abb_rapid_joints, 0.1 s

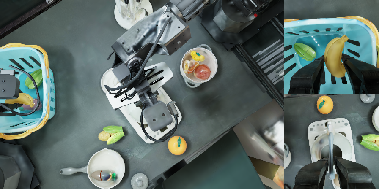R joints 2 13 -5 18 79 -84, -79 -41 163, -31 2 -95, 11 99 -2, 6. L joints 42 -18 37 -17 69 78, 128 244 140, -18 -22 -96, -86 51 4, 29. Camera -125 3 703, 11 -8 -99, -58 -82 0
T_ROB_R: MoveAbsJ [1.7,13.4,-4.7,18.0,78.5,-83.7], vmax, fine, tool0;
T_ROB_R: g_MoveTo 6.0;
T_ROB_L: MoveAbsJ [41.7,-17.7,36.9,-17.5,68.9,77.7], vmax, fine, tool0;
T_ROB_L: g_MoveTo 29.0;

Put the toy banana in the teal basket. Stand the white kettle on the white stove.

T_ROB_R: MoveAbsJ [1.9,14.0,-3.4,18.5,76.6,-84.4], vmax, fine, tool0;
T_ROB_R: g_MoveTo 0.0;
T_ROB_L: MoveAbsJ [47.9,-14.7,40.4,-20.0,65.4,86.8], vmax, fine, tool0;
T_ROB_L: g_MoveTo 0.0;
